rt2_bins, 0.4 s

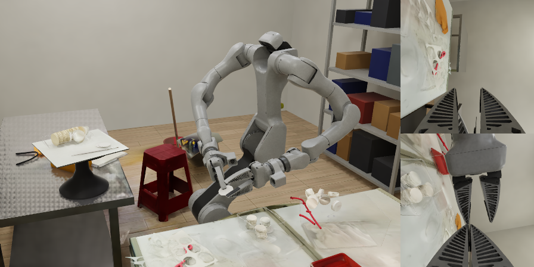R 389 393 173, 18 97 -13, 28 7 96, 2. L 391 445 196, 98 16 -15, 15 6 99, 52. Camera 956 1687 911, -32 -88 -34, -94 34 0

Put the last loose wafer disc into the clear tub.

0 128 126 129 128 128 128 255 128 126 129 127 127 126 144
